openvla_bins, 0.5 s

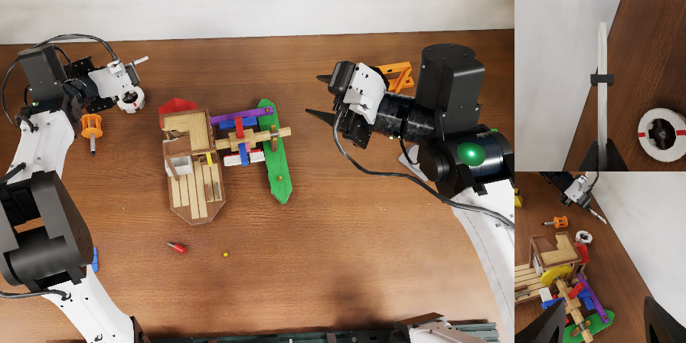R 92 -111 631, -78 -30 55, 35 -94 -1, 47. L -301 -207 891, 28 -51 81, 35 84 41, 4. Camera 914, 0 -37 -93

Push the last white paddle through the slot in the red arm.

128 128 128 128 128 128 128 169 122 106 162 120 161 0
